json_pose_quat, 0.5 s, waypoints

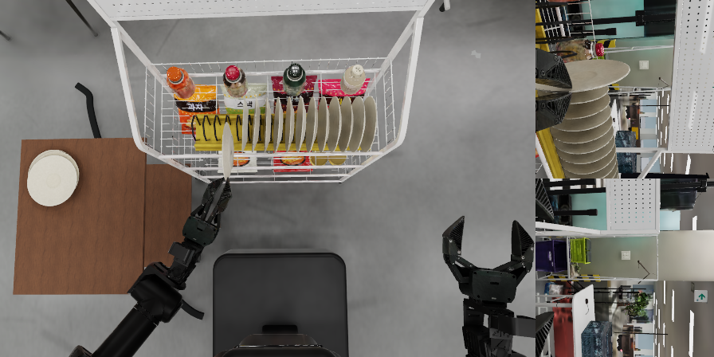R 319 -410 365, 100 -10 -1, -10 -100 0, 94. L 400 135 147, 90 -44 0, -44 -90 -1, 3. Camera 313 -10 1097, 10 3 -99, -1 -100 -4
{"right": {"position": [0.319, -0.410, 0.365], "rotation": [0.035, 0.708, -0.034, 0.704], "gripper": 0.094}, "left": {"position": [0.400, 0.135, 0.147], "rotation": [0.157, 0.689, -0.163, 0.689], "gripper": 0.003}}

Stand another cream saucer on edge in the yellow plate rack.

{"right": {"position": [0.319, -0.409, 0.365]}, "left": {"position": [0.465, 0.135, 0.114], "rotation": [0.156, 0.690, -0.162, 0.688], "gripper": 0.000}}
